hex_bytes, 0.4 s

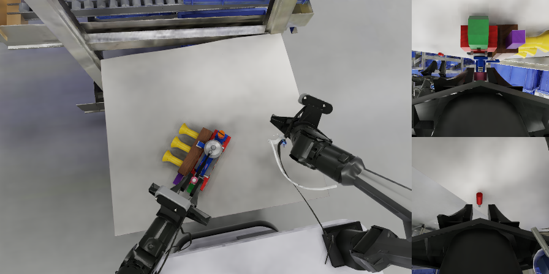R 262 701 234, 23 84 50, -90 0 43, 27. L -26 672 74, 46 38 80, -87 2 49, 18. Camera 750, 1 96 27, 100 -1 0

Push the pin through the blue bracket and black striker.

83982F88480D7DF80EAEC800800800800800800FFF
